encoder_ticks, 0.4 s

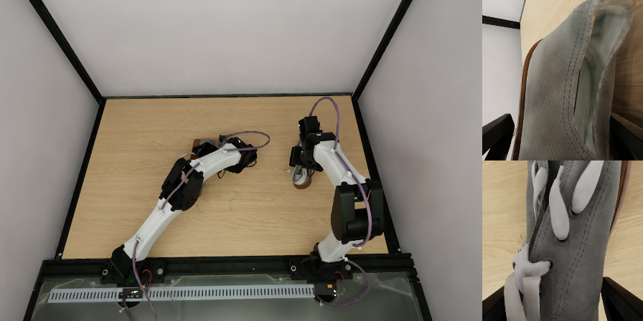R joints 6 94 68 -49 5 19, 349 -285 95, 27 -6 -96, -23 -97 0, 65. L joints -44 154 129 -88 -62 -37, 420 100 46, 49 76 -43, -6 -46 -89, 77. Camera -141 -50 978, 50 0 -87, -2 -100 -1
2117,3117,2823,1489,2102,2260,65,1545,3799,3513,1045,1345,1627,77

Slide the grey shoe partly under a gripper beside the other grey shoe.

2119,3106,2834,1515,2089,2263,26,1542,3823,3556,1033,1340,1613,36
